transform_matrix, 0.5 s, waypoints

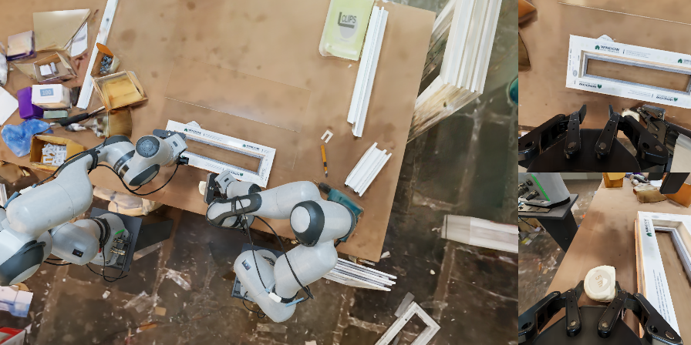R 271 -34 15, -6 63 -78, 100 8 -1, 69. L 353 100 143, 1 1 -100, 8 -100 0, 52. Camera 254 -266 1436, 10 2 -99, 22 -97 1
right matrix: -0.056 0.997 -0.059 0.271 0.776 0.080 0.626 -0.034 0.628 -0.011 -0.778 0.015; gripper: 0.069
left matrix: 0.997 0.077 0.009 0.353 0.077 -0.997 0.006 0.100 0.010 -0.005 -1.000 0.143; gripper: 0.052

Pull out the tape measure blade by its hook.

right matrix: -0.051 0.997 -0.055 0.274 0.777 0.074 0.625 -0.035 0.627 -0.012 -0.779 0.016; gripper: 0.089
left matrix: 0.997 0.077 0.009 0.353 0.077 -0.997 0.005 0.100 0.010 -0.004 -1.000 0.143; gripper: 0.053
